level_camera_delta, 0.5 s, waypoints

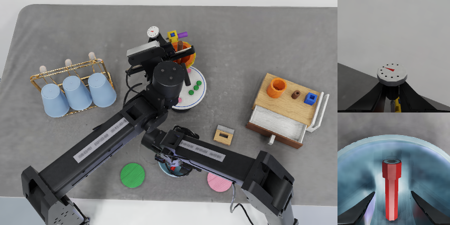R 0 950 203, 4 100 3, 89 -2 -46, 41. L -47 611 446, -13 12 98, 94 -31 16, 14. Camera 976, -2 93 37, 100 2 0

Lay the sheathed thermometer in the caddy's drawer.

R500503503501500500459 L500500500500500500486
